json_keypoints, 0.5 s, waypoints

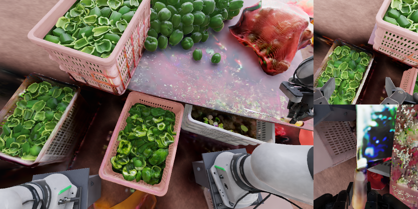R 179 -708 120, -52 -3 -85, 81 -34 -48, 28. L 346 442 399, 48 1 -88, 1 -100 -1, 89. Camera 87 -8 702, 36 -10 -93, -12 -99 6
{"right": {"points": [240.7, -704.0, 222.8, 159.2, -700.0, 131.6, 197.9, -716.2, 108.8]}, "left": {"points": [288.4, 440.7, 504.6, 346.6, 387.4, 399.0, 345.5, 496.6, 399.7]}}

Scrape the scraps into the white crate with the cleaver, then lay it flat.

{"right": {"points": [292.3, -722.9, 227.6, 242.6, -727.6, 118.1, 260.0, -735.8, 112.4]}}
